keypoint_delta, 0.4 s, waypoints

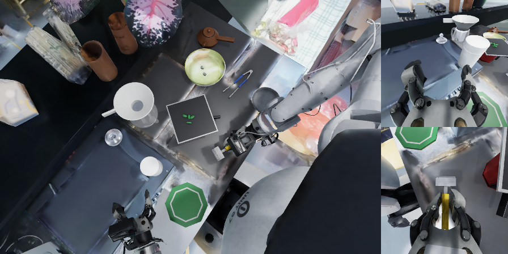R 147 838 122, -65 66 -38, -50 1 87, 17. L -189 716 -55, -37 19 91, 93 0 38, 90. Camera 885, 0 97 24, 100 0 0

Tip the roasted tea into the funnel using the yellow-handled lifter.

R537455595487507532507506504 L500501500504500501496500497
